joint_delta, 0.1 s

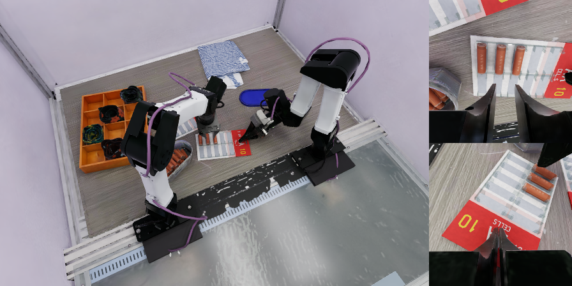R joints 27 100 10 55 -62 -48, 165 -65 21, -7 96 -27, 96 14 25, 0. L joints -52 97 64 -40 -10 -38, 220 50 65, 30 -12 -95, -21 -98 5, 23. Camera -265 248 873, 47 -21 -86, -42 -91 0

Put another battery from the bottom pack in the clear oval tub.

R499515491448528509500 L487555557511511536499
